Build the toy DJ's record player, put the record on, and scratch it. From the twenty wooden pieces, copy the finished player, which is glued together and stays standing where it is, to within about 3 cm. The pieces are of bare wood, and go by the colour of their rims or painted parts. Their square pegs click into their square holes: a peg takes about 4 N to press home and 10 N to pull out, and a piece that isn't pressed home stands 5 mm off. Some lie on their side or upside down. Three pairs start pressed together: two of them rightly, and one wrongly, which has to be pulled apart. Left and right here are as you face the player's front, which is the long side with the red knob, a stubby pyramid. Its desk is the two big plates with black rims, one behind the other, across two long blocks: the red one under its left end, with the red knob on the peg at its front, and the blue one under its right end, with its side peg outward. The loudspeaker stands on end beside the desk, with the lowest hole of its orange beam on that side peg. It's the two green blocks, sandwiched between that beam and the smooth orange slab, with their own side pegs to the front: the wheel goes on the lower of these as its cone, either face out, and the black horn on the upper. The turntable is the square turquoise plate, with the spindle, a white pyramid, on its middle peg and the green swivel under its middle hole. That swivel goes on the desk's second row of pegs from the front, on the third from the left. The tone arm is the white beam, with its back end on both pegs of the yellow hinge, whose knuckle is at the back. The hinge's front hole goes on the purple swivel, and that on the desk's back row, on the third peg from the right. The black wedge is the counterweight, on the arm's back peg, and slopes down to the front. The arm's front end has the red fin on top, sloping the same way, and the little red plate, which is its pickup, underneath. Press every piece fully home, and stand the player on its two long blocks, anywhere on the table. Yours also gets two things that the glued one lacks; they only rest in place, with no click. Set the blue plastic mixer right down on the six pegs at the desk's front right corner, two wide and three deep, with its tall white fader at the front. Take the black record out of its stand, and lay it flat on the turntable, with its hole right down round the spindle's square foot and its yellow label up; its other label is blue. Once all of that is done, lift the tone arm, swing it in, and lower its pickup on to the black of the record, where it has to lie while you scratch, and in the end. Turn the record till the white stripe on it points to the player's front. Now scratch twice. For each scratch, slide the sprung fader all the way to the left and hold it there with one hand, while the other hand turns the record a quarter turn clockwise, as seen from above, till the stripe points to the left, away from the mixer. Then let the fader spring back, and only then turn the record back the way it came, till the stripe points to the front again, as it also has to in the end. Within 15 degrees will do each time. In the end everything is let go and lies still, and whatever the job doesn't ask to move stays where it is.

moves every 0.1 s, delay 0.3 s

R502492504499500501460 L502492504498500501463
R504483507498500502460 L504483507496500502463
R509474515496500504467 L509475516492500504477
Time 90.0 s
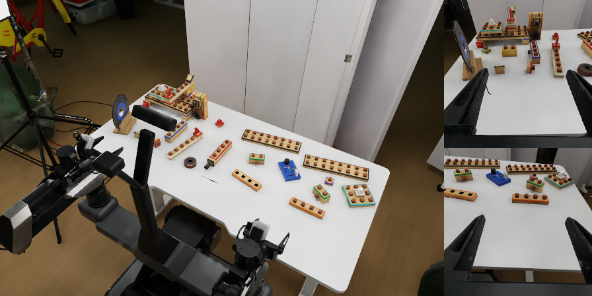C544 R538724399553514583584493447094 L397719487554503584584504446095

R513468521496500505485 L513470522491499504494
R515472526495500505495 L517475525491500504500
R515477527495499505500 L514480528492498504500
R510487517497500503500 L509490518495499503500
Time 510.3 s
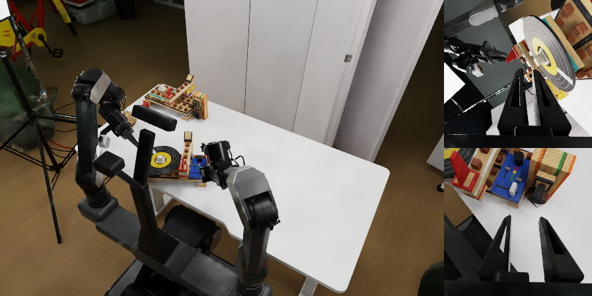C544 R492722455478566572596500529031 L421723486563540433506583555013

R506505494 L506505498511518501500
R504505495501502500500 L507504499511518501500
R504505496 L507505500511518501500
R503506497 L507505501512518501500
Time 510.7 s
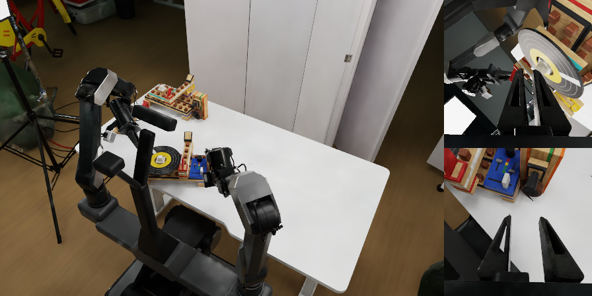C544 R494725452481566573597501524031 L423725485544552427520573565013

R502506498 L508504500512518500500
R502507498 L509503501511518500500
R501508498 L510504501511518500500
R501505499 L511503501512518500500
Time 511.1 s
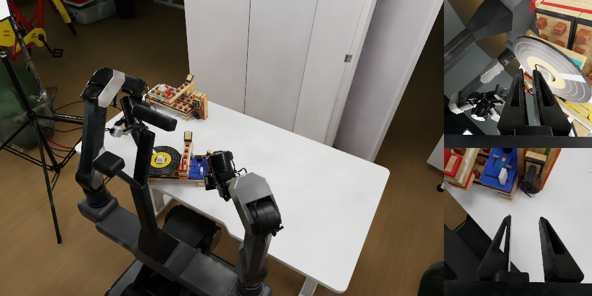C544 R495727451482565574597500523031 L425727485525564428535563569013

R501503499 L512502501512518499500
L514502502512517498500
L514502502512517499500
L515500501512518499500
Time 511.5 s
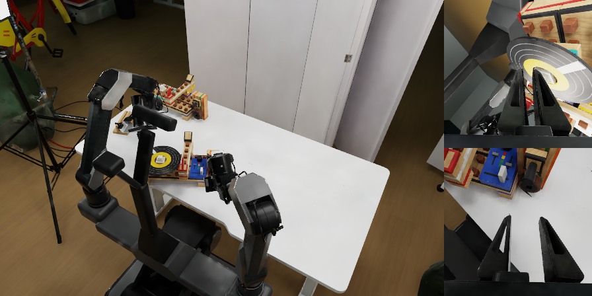C544 R495728451482564574597501523031 L429728486508576435552552567013

L516499500512518498500
L517499499512517498500
L518498499512517498500
L520497499512517497500
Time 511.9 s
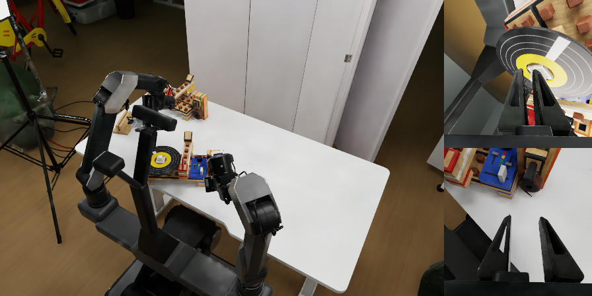C544 R495728451482565574597500523031 L434729487495585448568541561013

L520497498512517497500
L521495496512517496500
L522494495512517496500
L523493493512517496500
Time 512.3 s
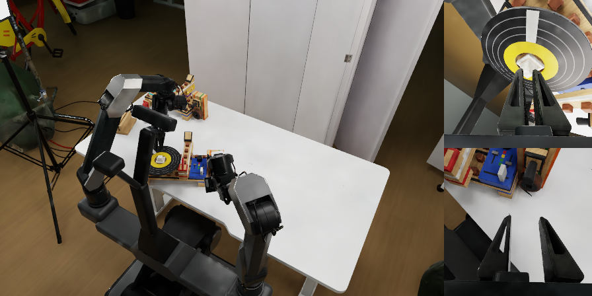C544 R495728451482565574597500523031 L441728487488593465582529549013

L524493492512517495500
L524492490512517495500
L525490489512516494500
L524490488511515494500
